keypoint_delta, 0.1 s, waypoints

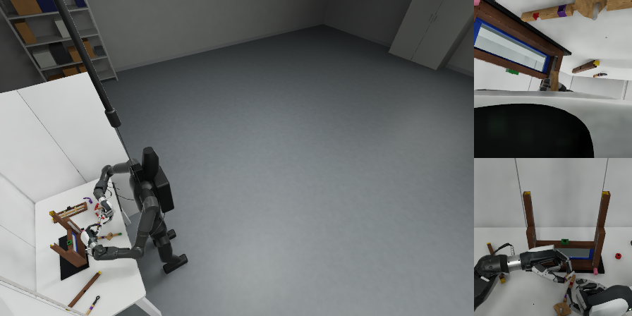R -984 1531 840, -37 40 -84, 93 25 -28, 23, tips -59 131 173, -53 177 166, -41 122 106, -58 127 97, -85 124 93. L -989 1521 812, 21 31 93, -93 -22 29, 11, tips -6 137 182, -6 168 178, 5 124 115, 24 130 113, 45 130 116. Camera 1692, 0 72 70, 100 0 0

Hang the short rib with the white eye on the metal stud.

R499500502493501504507503499t500501500i500499500 L500501500510500497490496503t500500500
